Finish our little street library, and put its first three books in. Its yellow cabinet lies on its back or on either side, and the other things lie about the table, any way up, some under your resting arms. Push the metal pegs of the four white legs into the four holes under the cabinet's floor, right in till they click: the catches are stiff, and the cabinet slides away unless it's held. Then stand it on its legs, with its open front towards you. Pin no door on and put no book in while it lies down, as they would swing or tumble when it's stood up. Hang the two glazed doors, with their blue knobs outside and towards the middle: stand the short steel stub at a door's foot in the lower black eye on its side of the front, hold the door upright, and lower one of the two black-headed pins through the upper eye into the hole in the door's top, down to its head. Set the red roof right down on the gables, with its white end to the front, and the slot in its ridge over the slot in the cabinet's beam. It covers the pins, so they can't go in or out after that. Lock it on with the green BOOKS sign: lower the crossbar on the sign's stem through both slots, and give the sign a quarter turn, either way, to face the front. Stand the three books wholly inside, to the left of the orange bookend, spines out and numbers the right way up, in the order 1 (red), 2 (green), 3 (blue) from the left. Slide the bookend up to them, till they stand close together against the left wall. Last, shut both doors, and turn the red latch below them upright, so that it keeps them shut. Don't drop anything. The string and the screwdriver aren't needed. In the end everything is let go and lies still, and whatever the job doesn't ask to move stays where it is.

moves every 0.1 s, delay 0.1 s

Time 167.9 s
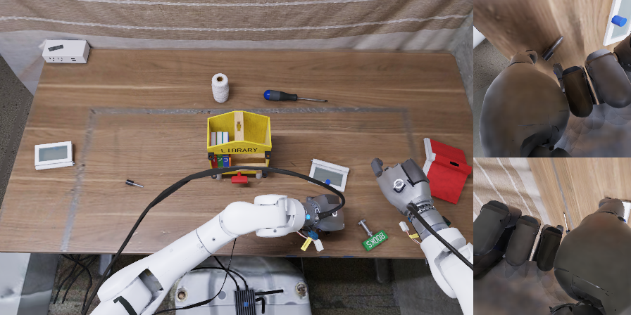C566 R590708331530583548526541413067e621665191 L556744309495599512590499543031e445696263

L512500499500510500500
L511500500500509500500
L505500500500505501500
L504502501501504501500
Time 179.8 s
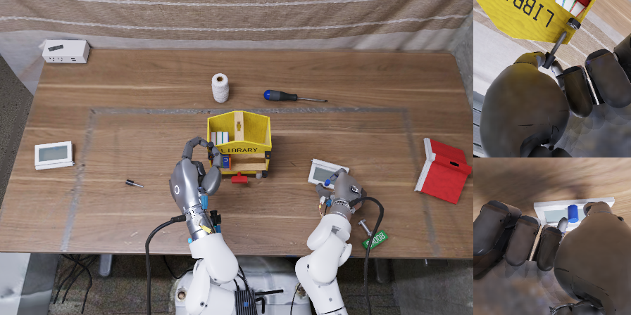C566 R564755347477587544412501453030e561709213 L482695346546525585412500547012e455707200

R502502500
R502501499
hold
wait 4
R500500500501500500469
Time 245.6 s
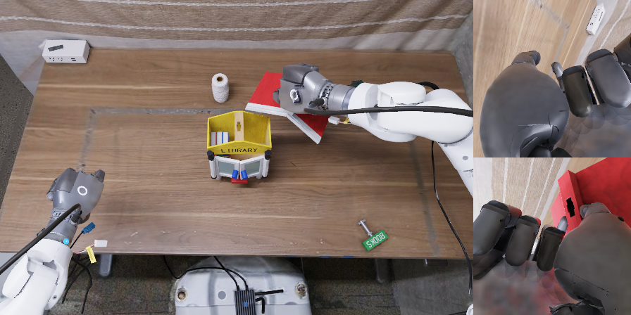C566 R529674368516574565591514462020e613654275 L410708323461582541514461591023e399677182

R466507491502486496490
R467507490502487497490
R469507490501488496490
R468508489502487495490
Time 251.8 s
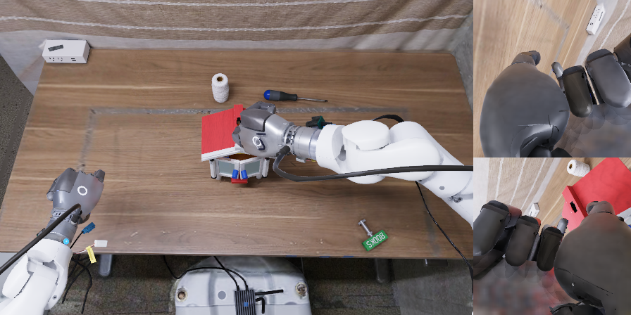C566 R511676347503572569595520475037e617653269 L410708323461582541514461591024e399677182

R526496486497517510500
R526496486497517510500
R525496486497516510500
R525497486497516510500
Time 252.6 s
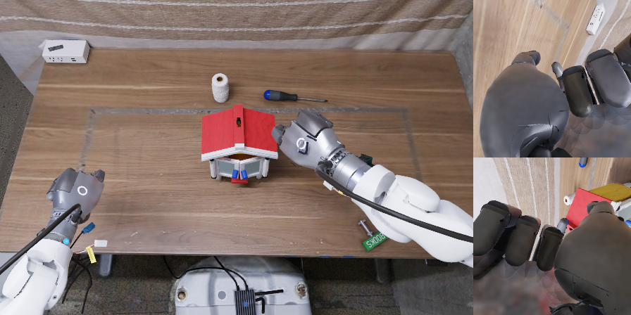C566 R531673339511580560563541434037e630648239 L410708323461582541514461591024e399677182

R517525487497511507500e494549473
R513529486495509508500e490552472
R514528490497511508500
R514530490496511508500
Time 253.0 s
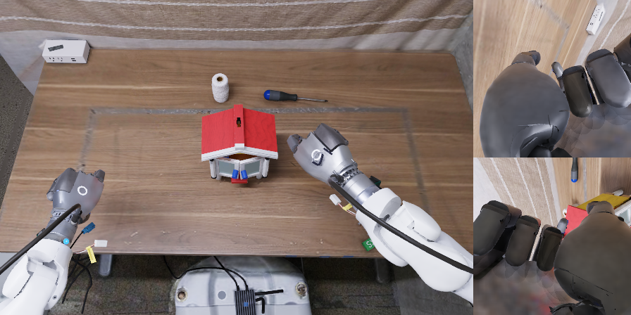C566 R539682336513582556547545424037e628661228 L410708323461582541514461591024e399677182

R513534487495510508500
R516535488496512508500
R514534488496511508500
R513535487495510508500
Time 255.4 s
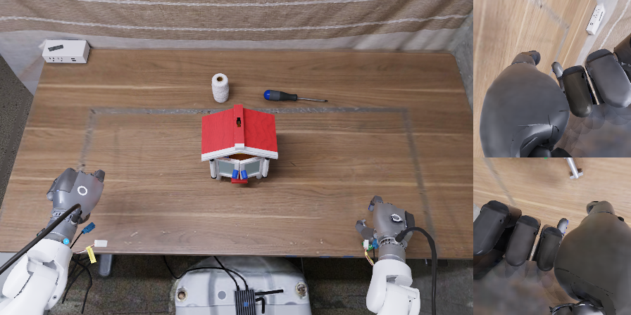C566 R584737314491595529428514432037e593691183 L410708323461582541514461591024e399677182

R515510494498509505500
R514512495498510506500
R514514494498510506500
R508508497499505503500
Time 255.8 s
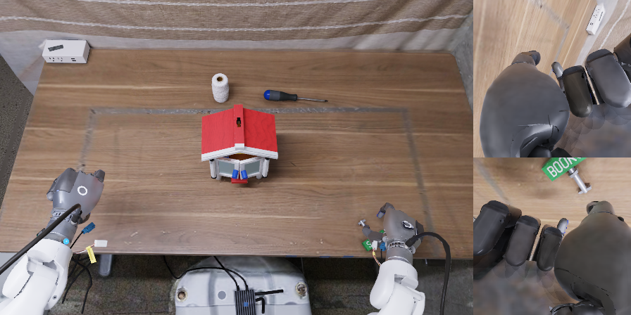C566 R590741312487595528420507441037e589693183 L410708323461582541514461591024e399677182

R505508498499504502500
R505510498499504503500
R504511498499504503500
R505509499499504502500
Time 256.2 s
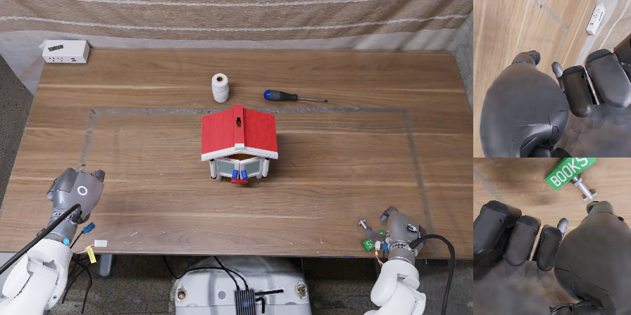C566 R592745312486595527417503445037e587694183 L410708323461582541514461591024e399677182

R504507499500503502500
R501507500
R501509500
R500509500499501501500
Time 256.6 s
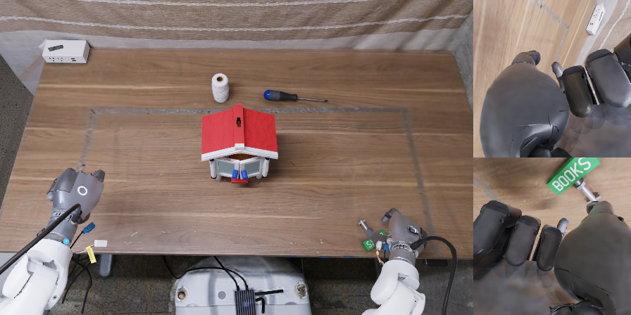C566 R593747312485595528415502447037e585695183 L410708323461582541514461591024e399677182

R500506500
R499503500
R498503499
R498502499
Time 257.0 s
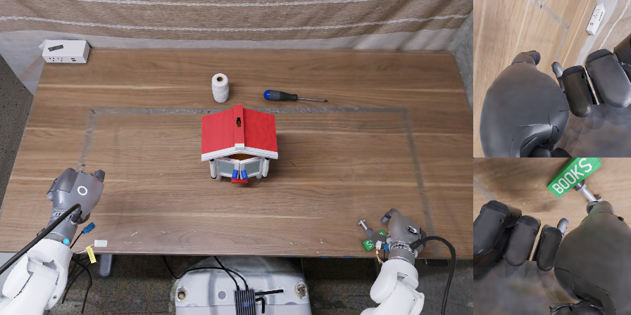C566 R593748312485595528415501448037e585696184 L410708323461582541514461591024e399677182

R499502499
R499502500
R499502500
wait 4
R496508500
R493515500
R491517499
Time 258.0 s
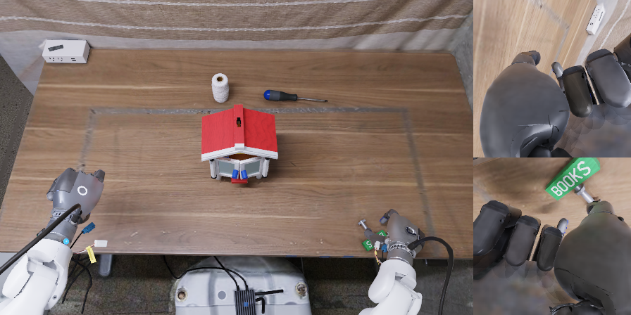C566 R592751312485595528414501448037e584696184 L410708323461582541514461591024e399677182

R494511500
R496508501
R498508503
R498508502
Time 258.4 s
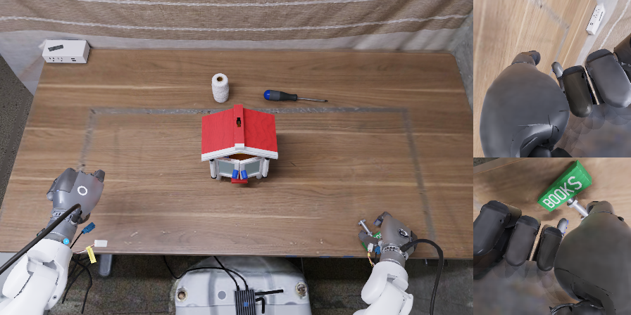C566 R590755312484595527414501448037e582697184 L410708323461582541514461591024e399677182

R498507502
R498505502
R498506502
R498506503
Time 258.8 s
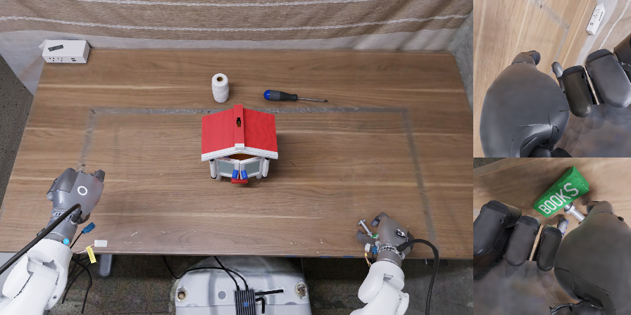C566 R590758313484595527414501448037e581697185 L410708323461582541514461591024e399677182

R499504502
hold
hold
hold
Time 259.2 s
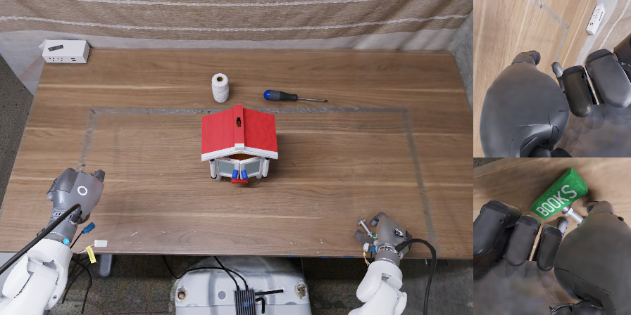C566 R590758313484595527414501448037e581698185 L410708323461582541514461591024e399677182

hold
R500501500500500500461
R500500500500500500461
R500499500500500499490
hold
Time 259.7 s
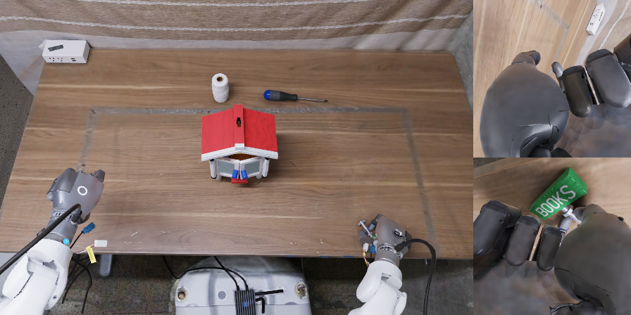C566 R590759313485595527415501448006e581698185 L410708323461582541514461591024e399677182

hold
hold
hold
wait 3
R499491500500500502497 L514496495502505498540
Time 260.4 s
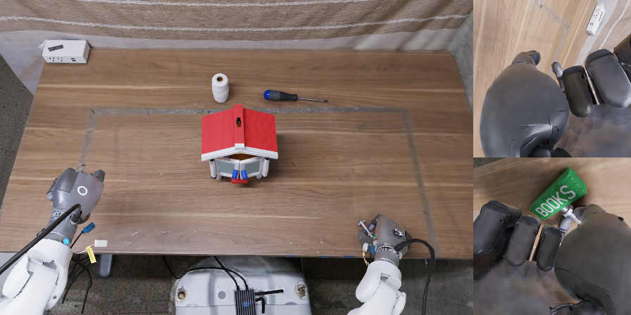C566 R589759313485595527415501448006e581698185 L410708323461582541514461591024e400677181

R498482499501500503497 L528493491505509496540
R500476499502499502497 L534493487505510495540
R501485498 L520497490503505497528
R499486498503499503497 L520496490503505497516
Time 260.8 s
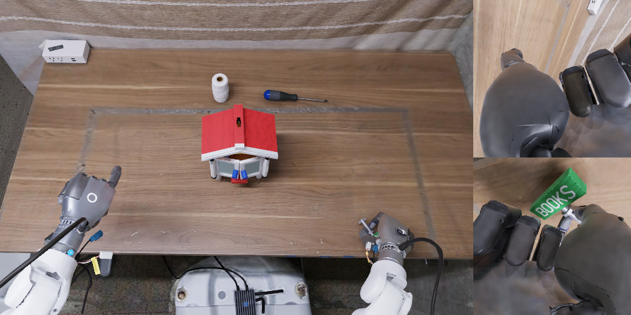C566 R588752313482594528415499447006e582696183 L421705320470581551522454586083e402676177

R496484496504498506497 L528494489504508496505
R498480495505498507497 L535494487505510495500
R501486496503499504497 L522498491503506497500
R500486495503499505497 L522498491503506497500
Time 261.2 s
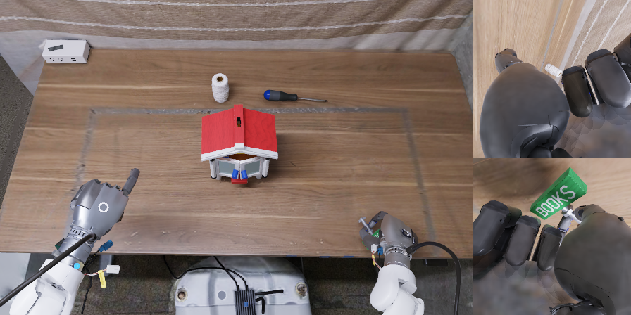C566 R586746312473591532417495445006e582693178 L432702317479578558529448580087e404675172

R494484495505497508497 L529495489504508496500
R496480493507497509497 L536494487505510495500
R502487494504499505497 L523497491503506497500
R502488494504499505497 L522498491502506497500
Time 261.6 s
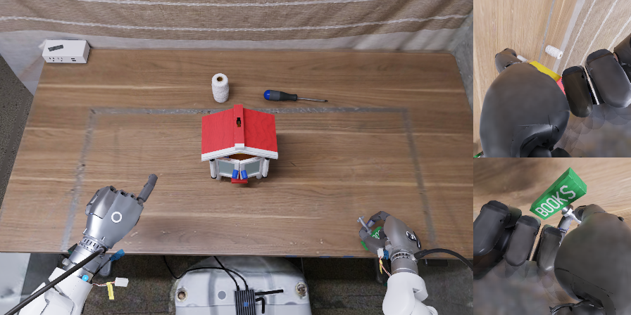C566 R584740310461585537420489441006e581689172 L443699314489575565535441573087e406674170

R495484495505497508497 L529495489504508496500
R496482492506497509497 L535493487505510495500e509503494
R501488494504499505497 L523497491503506496500
R501488494504498505497 L522496492503506496500
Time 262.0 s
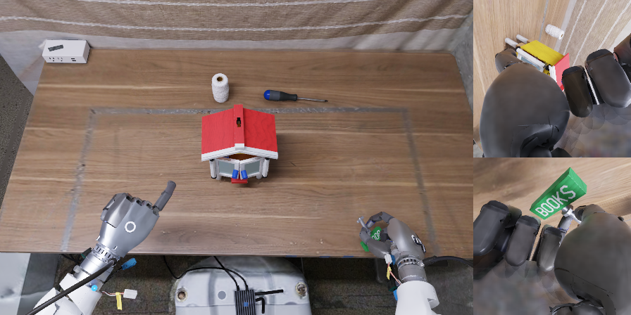C566 R581735308450577540424484437006e579685167 L453697311500571570539435565087e408674168

R495483495505496508497 L529493491505508496500
R497482493506496508497 L535493489505510495500
R501490494503499505497 L524496492503506496500
R501490493503498505497 L523496492503506497500
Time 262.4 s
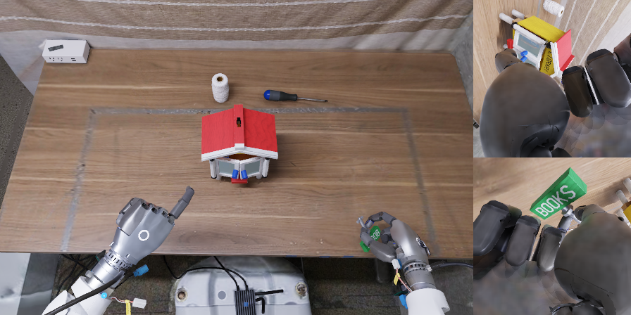C566 R578728306440568542429480432006e578682164 L464695308511566574543429557087e409676168

R495485493505496508497 L529493490505508496500
R495482492506495508497 L536491488506510495500
R499490494503498505497 L524495493503507496500
R499489494503497505497 L523496493503507496500
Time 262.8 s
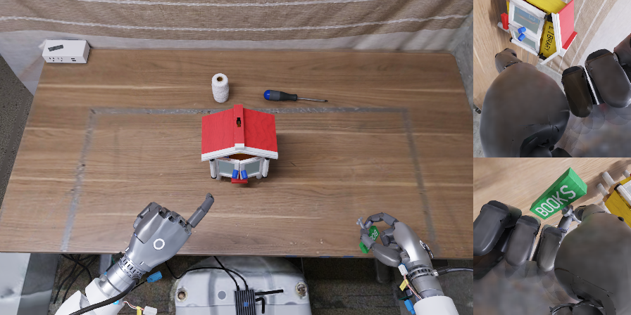C566 R575722304431558543436477427006e577680162 L475692304523560576545424547087e410677169

R494484493504495508497 L529494491505508496500
R495481492505495508497 L535492489505510495500
R499489495503497505497 L523495493503506496500
R496486494503496506497 L523495493503506497500
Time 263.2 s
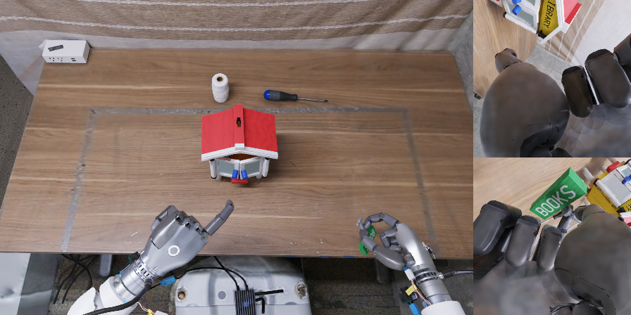C566 R572715302422548540444475421006e578679161 L486689301534554577545419537087e410680172

R490478493504493510497 L529493491504508496500
R492481494504494508497 L526494492504508496500
R490482495500494507497 L512498496502504498500
R483477496497492509497e516495501 L503500499
